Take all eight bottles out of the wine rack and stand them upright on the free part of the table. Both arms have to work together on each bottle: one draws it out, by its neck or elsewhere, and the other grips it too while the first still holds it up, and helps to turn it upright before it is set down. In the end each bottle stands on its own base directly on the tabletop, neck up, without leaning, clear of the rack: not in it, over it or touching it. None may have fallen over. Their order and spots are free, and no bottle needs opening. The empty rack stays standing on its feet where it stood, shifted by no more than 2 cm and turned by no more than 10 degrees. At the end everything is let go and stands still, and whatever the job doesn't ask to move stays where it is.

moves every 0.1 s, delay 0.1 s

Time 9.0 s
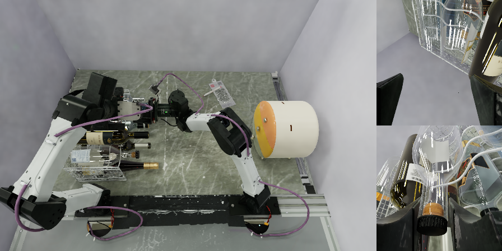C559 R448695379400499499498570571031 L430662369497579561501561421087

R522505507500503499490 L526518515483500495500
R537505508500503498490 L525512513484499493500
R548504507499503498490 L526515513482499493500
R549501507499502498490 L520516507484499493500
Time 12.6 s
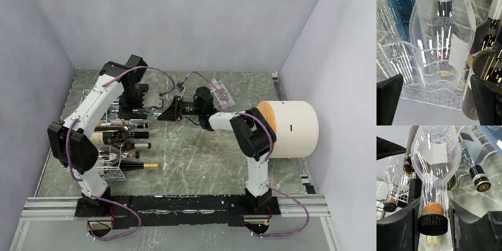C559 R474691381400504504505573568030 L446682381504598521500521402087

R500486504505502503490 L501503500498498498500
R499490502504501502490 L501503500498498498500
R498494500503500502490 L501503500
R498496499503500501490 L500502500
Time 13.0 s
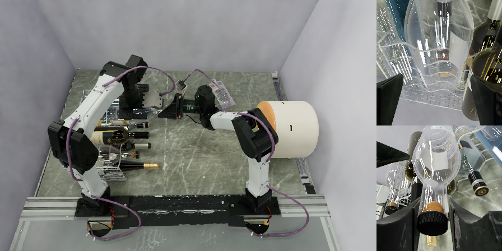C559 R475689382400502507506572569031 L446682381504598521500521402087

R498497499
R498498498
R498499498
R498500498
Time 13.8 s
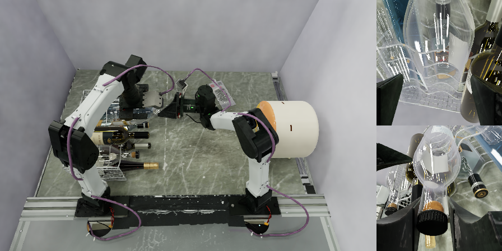C559 R475688382400501507506571571030 L446683381505598519502519402087

R498500498
R498500498
R498500498
R498500498 L502513501501500497500
R498500498 L503528502501499493500
R498500498 L505539504501499493500
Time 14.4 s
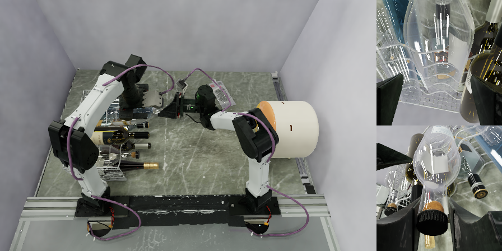C559 R475688382400501507506570571030 L446686381506598518503518402087

L506538507502499494500
L509523510505500495500
L508515508505501496500
L506509507504501497460
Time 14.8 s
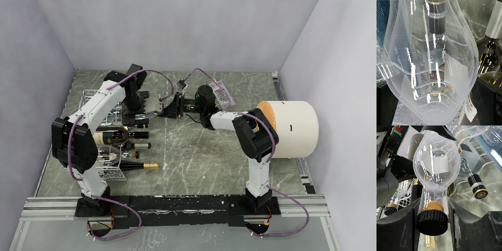C559 R474688382400501507506570571030 L446696382509598517505516401087

L504507504503501498460
L503503503503501499460
L503502503503501499460
R509498500498499500490 L512490505505501498460
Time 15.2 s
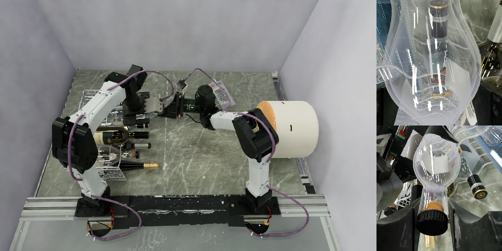C559 R474688382400501508506570571030 L447697382510598517505516401082

R519496500497499499490 L520479508508501498490
R532484500497501496490 L536464512511500492490
R544474500497503492490 L548452515513499486490
R550469500496505488490 L556446516515498479490
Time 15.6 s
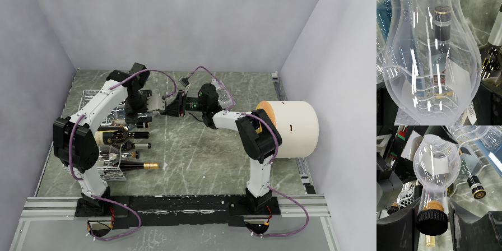C559 R479683384400500510507568573031 L451692383512597520505520402082

R550473498494506486490 L557446514514498474490
R543482498493505485490 L553457510510497474490
R537486500494504485490 L548463510509496474490
R530492501494503487490 L540469511508496477490
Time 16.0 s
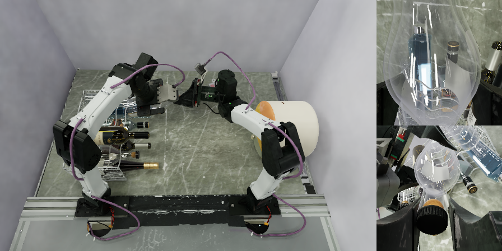C559 R494665385402508520521562576031 L468680386533590528510527404082

R530492501496504487490 L540471510508496476490
R530487501499505488490 L541470509508496474490
R526489500499504489490 L536471509508496477490
R527485500502505489490 L539471508508496474490
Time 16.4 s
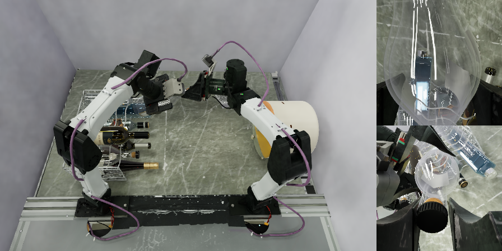C559 R500659386405515526530558576031 L477678387546584530515526405082

R527481500504505489490 L539472505507495473490
R527477499507505489490 L543474504506495470490
R528471499511505489490 L545473504506495468490
R527469499514504489490 L547476503505495467490
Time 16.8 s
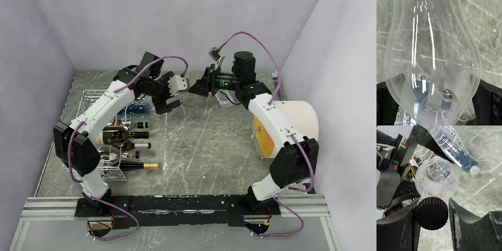C559 R507653387408523533540550577031 L488676388561573533521525406082

R525467499516503490490 L547480501504495467490
R522468499518502491490 L547485500504495467490
R520468497520501492490 L545490499504496468490
R518470497521500492490 L545495498503497470490
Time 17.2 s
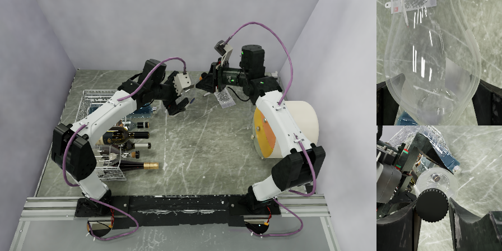C559 R513648388413529541549535580031 L501675388577553537532519407082

R517469497523499493490 L545498497503498470490
R515471497524498494490 L545502497503498472490
R514473497525497494490 L545507497503498472490
R515481497524496495490 L547515496502499474490
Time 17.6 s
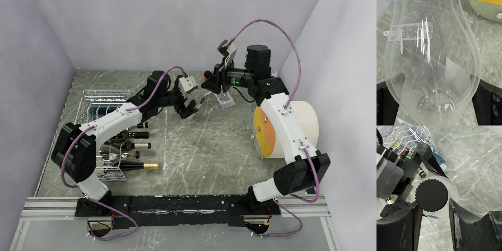C559 R519645387418531548554517583031 L514674388588526541539512409082

R514490498523495495490 L547524495501499476490
R509491498518494497490 L534525494499499484490
R507492499518492498490 L531526494499498485490
R506492499519490499490 L531525493499498486490
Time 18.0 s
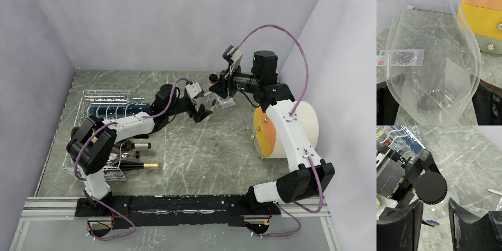C559 R525650387421534552556505582030 L526679388591507540540506409082

R506495497519489500490 L533527491500498486490
R502489498517489502490 L524532490496499493514
R493477499517488504490 L511531490494498499506
R486467500517487506490 L502521492495498501506
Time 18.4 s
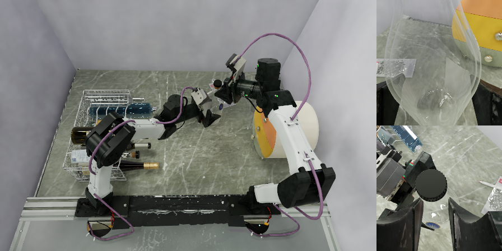C559 R531656386424536553557499582030 L534686388591500541541501409085

R486467499516488506490 L500515492496499501500
R488477499512489504490 L491512485497500501500
R489486499508491503490 L481510480497501501500
R491493499505492502490 L468504476
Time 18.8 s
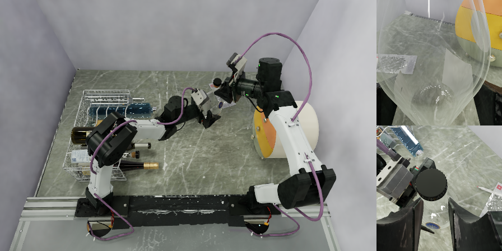C559 R530653386422533553555497583030 L533689388590502543543499410087

R493499500503493501490 L462487474500502500500
R495505501500495500490 L459472475503502498500
R495505500500495501490 L462466480506501503500
R494505500499495501490 L463469485507499510500
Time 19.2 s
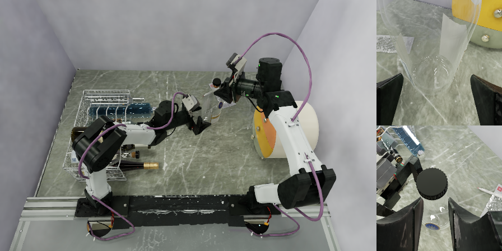C559 R530653386421533552554497584030 L522690382590507542542497410087

R494504499499495501490 L465477489507498516500
R493504499499494501490 L467487490506497519500
R494504499499494501490 L472495494505497518500
R494503499499494501490 L476497498505497516500
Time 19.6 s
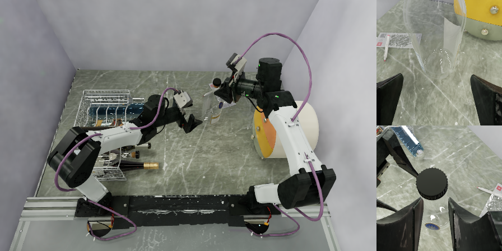C559 R530654386422533553555496584030 L512682378588518543543505410087

R493503499499494502490 L480493502506497513500
R493504499499494502490 L481488503507497510500
R493504499499494502490 L484483504508497508500
R493503499499494502490 L486481504508497506500
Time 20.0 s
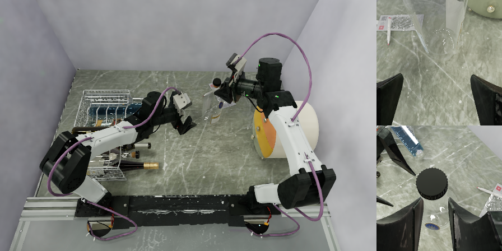C559 R530654386422533553554496584030 L507684377585529544543510410087

R493504499499494502490 L487480505508498505500
R493503498499494502490 L487481505508498505500
R493504499499494502490 L488480505509498504500
R493504499499494502490 L492481504509498502500
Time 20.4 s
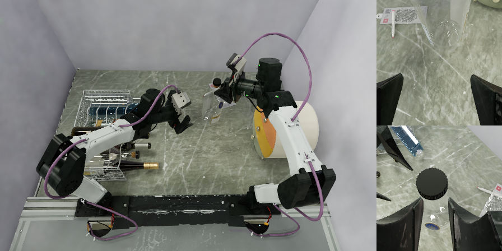C559 R530654386422533553554496584030 L504684378583534544543512410087

R493504499499494502490 L495481504509498500500
R493503498499494502490 L497481504508498499500
R493504498499494502490 L498480505508498498500
R493503499499494502490 L498480505508499498500
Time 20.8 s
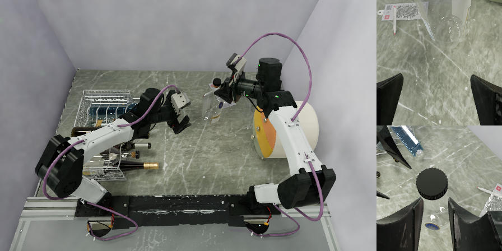C559 R530654386422533553554496584030 L503684377582537544543514411087

R493503499499494502490 L499479505509499498500
R493503499499494502490 L499478505509499498500
R493503498499494502490 L499478505509499497500
R493503498499494502490 L499478505509499497500
